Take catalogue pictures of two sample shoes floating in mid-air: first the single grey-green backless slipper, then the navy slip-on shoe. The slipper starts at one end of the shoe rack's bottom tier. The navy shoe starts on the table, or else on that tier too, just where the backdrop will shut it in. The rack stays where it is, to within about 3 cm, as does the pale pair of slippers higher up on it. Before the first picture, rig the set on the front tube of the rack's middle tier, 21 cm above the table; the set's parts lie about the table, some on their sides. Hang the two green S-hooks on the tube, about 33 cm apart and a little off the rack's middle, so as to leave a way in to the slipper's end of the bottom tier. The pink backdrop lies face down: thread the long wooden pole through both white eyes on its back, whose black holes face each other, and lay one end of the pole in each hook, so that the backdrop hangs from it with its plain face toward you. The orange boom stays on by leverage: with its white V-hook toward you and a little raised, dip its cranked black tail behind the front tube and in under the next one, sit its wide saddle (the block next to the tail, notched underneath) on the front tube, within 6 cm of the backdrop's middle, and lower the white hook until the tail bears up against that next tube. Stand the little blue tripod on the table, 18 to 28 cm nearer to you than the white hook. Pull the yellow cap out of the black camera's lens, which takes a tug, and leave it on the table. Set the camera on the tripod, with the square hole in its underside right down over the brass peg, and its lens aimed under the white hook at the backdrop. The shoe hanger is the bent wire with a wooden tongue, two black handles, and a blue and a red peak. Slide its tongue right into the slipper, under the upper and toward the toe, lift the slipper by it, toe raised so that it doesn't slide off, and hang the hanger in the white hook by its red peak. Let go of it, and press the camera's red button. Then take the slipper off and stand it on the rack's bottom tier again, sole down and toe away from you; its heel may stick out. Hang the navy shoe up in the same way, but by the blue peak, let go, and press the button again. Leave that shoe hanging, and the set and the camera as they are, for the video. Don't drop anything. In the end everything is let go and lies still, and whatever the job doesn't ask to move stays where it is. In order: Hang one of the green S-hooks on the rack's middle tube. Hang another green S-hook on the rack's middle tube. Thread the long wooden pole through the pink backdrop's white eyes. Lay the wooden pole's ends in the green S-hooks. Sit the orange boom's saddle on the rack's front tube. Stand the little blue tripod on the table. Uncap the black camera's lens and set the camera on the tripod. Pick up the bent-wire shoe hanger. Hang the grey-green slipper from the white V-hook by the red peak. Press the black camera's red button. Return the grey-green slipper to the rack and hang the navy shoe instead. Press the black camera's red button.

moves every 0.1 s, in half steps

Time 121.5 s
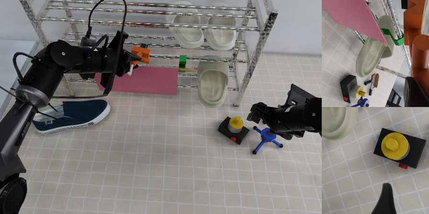C554 R571650341487589544589530466068 L481617372562555556537417540015

R593592506500484444500 L456494501471472475490
R579576508503486451500 L470494497480480480490
R555550508504490465500 L485496491487490489490
R539534508504492476500 L495498490491498493490
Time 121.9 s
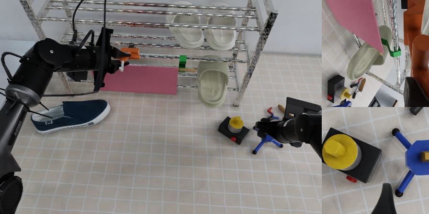C554 R582663341505590543596507473068 L476616374560555559524418552015

R523516510503496486500 L503498488496500496490
R513506509503500492500 L505498487
R507502507 L503498490
R505502508 L503496490
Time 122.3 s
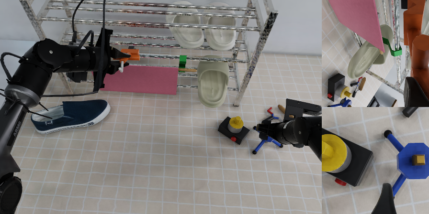C554 R584664341509590543597503474068 L476616373560555558524418553015

R503502508 L503496492
R503502508 L503498494
R501502506 L502502496
L502502498
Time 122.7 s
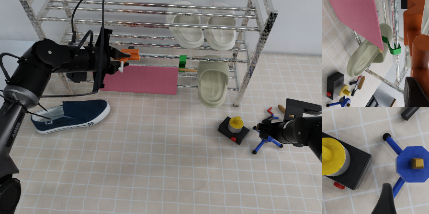C554 R585664342510589544597502474068 L476616372560555558523418553015

hold
hold
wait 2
R500510504 L501502508
R501520508504498498500 L502504518498500500490
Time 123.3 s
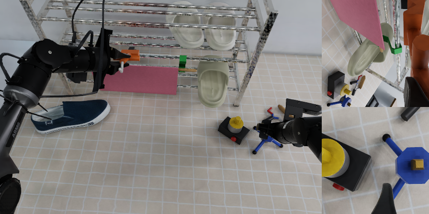C554 R585665342510589544597502474068 L476616372561555558523419553015

R501532512 L501506528496500500490
R502540516506498495500 L502510538
R502538518506498497500 L498518540492498503490
R502536518506500497500 L496524541490498505490
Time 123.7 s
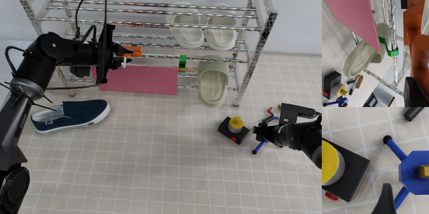C554 R585672344511588546597501475068 L478616377562556556523420555015

R504530518 L494526537490498505490
R504526518 L494526535490498505490
R504524518 L493526531494498503490
R504524516 L493528531
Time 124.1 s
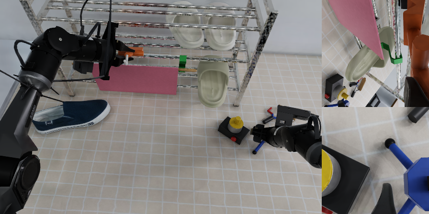C554 R586676346512588547597501475068 L478619381561559553523422559015

R504518516 L493528527502498502490
R504512516 L495526527506498501490
R503504512 L494532521512498503490
R503498510 L493534515516498500490
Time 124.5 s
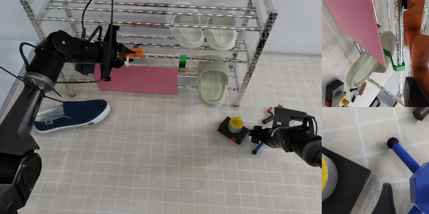C554 R586681347511588546597500475068 L478624383561558555524421557015

R505492510 L493532509518498500490
R505492510 L492518505522498500490
R505492508 L492520505524498500490
R503492508 L493520507524498502490
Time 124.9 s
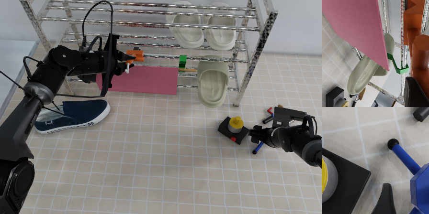C554 R586681348511588546597500475068 L478627382562552559523416549015

R503492508 L493518507520498502490
R503494506 L493520507520496502490
R502496502 L494522503520496500490
L494518503516498500490
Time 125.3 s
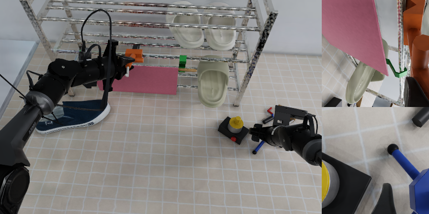C554 R586680349512587547597501475068 L477629382561543566522410538015

L496516502512498501490
L496516502510498501490
L496514502508498501490
L496516502508500503490
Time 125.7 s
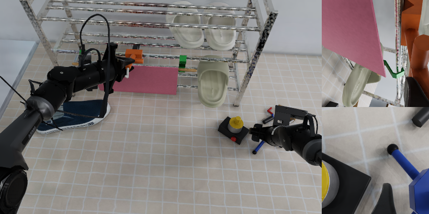C554 R586680349512587547597501475068 L477629382562538569519408533015

L496516502507500505490
L496516502505500508490
L498516502503502508490
L498516502503502508490
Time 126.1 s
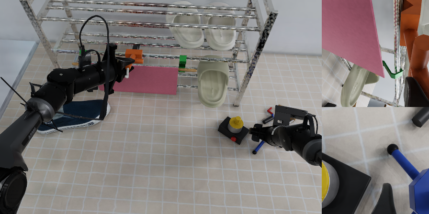C554 R586680349512587547597501475068 L477629382562536570518407532015

L498514502503502508490
L498514502503502508490
L498512502501502508490
L498512502501502506490
L498508502
L498506502496500504490
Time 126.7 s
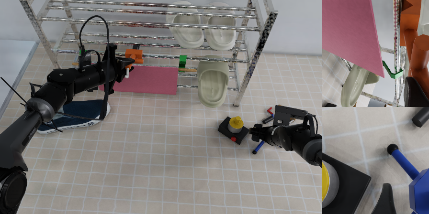C554 R586680349512587547597501475068 L477629382562536570519407532015

L500498504490500503490
L501492506486498501490
L503486506480498498490
L503482508475496493490
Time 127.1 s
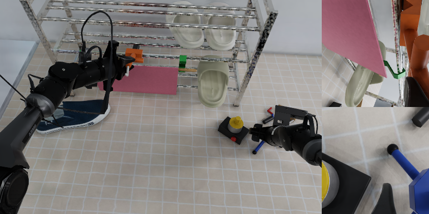C554 R586680349512587547597501475068 L477628383561541568523409534015

L505480512473494489490
L505480514472494487490
L505482514476494486490
L505484514481494488490
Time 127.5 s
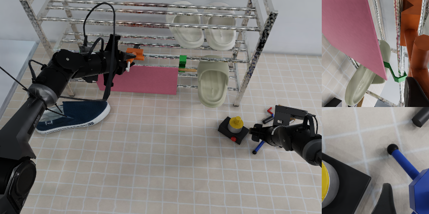C554 R586680349512587547597501475068 L478628385560548564524413544015

L503490508491494489490
L502496504501494488490
L502502498509496487490
L502504496513496487490
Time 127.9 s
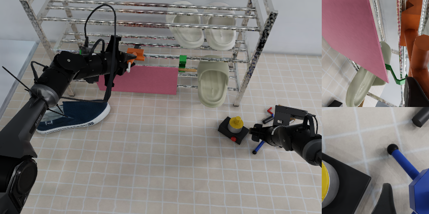C554 R586680349512587547597501475068 L478629386560548564524413543015

L500500498507494487490
L500502498507494487490
L502506496509494487490
L500506496507494487490
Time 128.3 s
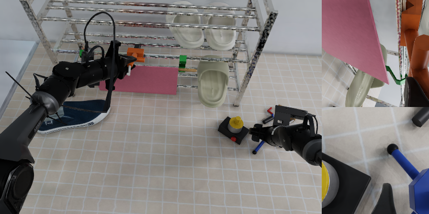C554 R586680349512587547597501475068 L478631386561540569523408533015

L500506496509494487490
L500506496509496487490
L500506496509496487490
L502506498507496487490
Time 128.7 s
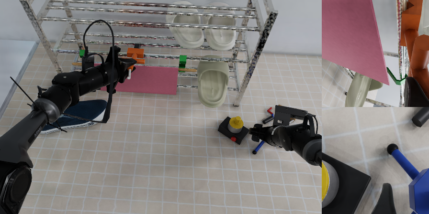C554 R586680349512587547597501475068 L478632385561533572521406525015

L500502498505496487490
L500502500503496492490
L500500500501498494490
hold
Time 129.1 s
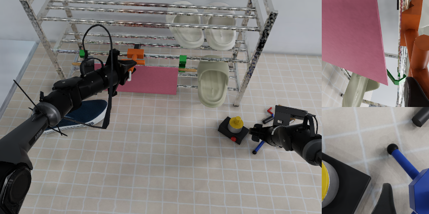C554 R586680349512587547597501475068 L478633384561529573518404523015

hold
hold
hold
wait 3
R500500500500498500460 L500496502498498496528
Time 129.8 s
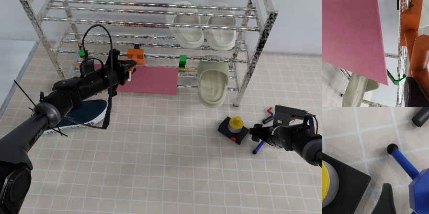C554 R586680349512587547597501475061 L478633385561529574518404523018

R500502500500498500460 L500498502498498496528
R500500500500500500460 L500496500497500494521
R500500500500500500460 L504494498495500490500
R500500500500500500460 L506494497495500490500
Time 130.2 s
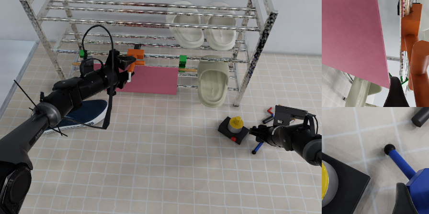C554 R586680348512587547597500475044 L477633385560530574519405523041

R500502500500500500460 L504494498497500492500
L504494500
L502496500
hold
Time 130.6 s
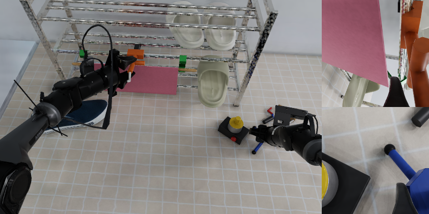C554 R586680348512587547597500475044 L478633385561529574517404524041

hold
hold
hold
hold
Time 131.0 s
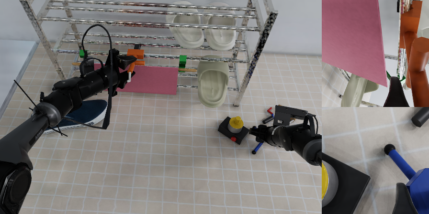C554 R586680348512587547597500475044 L478633385561529574517404524041

R500486500 L468488463500500502500
R500472500 L438478426498502504500
R498440482 L445476435
R497410468 L470476463
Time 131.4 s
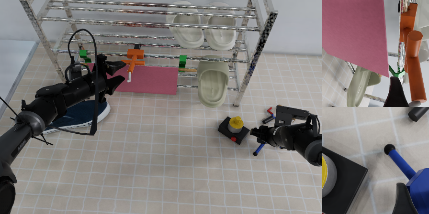C554 R586676346512589545597500475044 L470631377560530574517405525041

R478392440504494500490 L473492451504506520500
R459392414506486499490 L458506422501510534500
R409430417504464500490 L443514399501514550500
R368466431502446500490 L439520392502518560500
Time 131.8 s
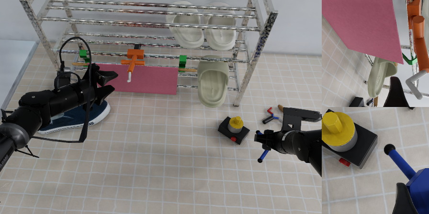C554 R581662335510588547598499481044 L465631368559538571531408524041

R338494452502432502490 L438526388503520568500
R329504461502428502490 L436530384501520572500
R330504469504426502490 L431534380502520576500
R328502473508426501490 L427534377500520578500
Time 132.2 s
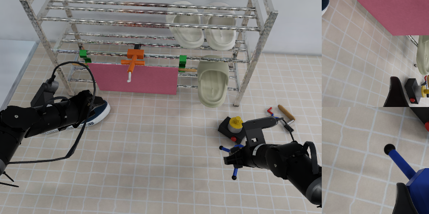C554 R552664325488589544597500526044 L455636346548561563569429516041

R327502476508426503490 L423536373500522580500
R324508474506426503490 L418536372500522582500
R325508476506426503490 L419534374502522582500
R323502478509426505490 L421532377502520580500
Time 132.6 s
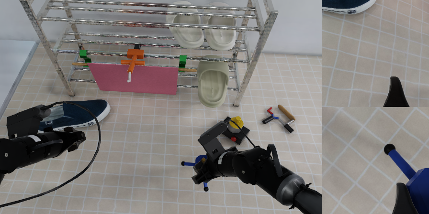C554 R528668319473589536580501559044 L444641326529576558592461506041

R323498478509426505490 L433526398503518568500
R321498476509428505490 L443520417504514556500
R322500472507428505490 L460512446504510538500
R324502468504426504490 L472506467503506526500
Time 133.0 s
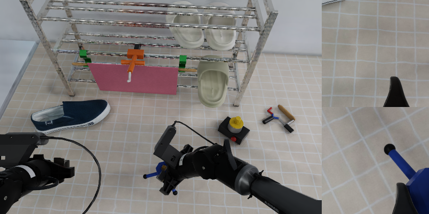C554 R497671314458588521545500589044 L435645310507582556600495494041

R338504466502432504490 L482500486503502514500
R352504467502436504490 L489498495505500508500
R387510473502452504490 L494496501504500504500
R413518479502464504490 L496496502
